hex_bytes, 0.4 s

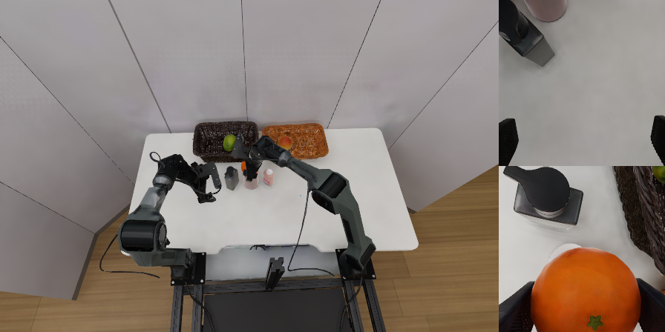R -22 927 530, -22 95 21, 23 -16 96, 70. L -176 901 425, 37 93 7, 32 -5 -95, 99. Camera 1078, -2 87 50, 100 3 0

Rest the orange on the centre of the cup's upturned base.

7FC804800800800800B497FC801807800800800015
